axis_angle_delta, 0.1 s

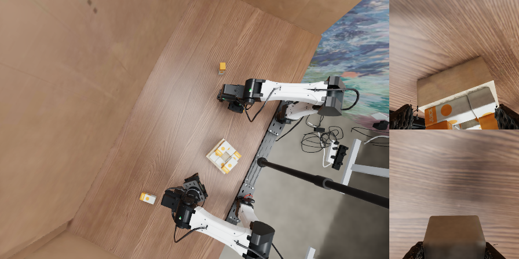R 267 -177 107, 4 3 -100, 14 -99 -3, 35. L 263 230 138, -8 -42 -90, 78 -59 21, 61. Camera 366 72 964, 3 -6 -100, -90 -44 0

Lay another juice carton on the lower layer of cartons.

right position: -0.1 2.8 3.1; rotation: 0.34 -0.55 -0.76 7.3; gripper: 2.9
left position: 2.5 3.8 -0.1; rotation: 0.56 -0.36 -0.74 10.0; gripper: 6.1
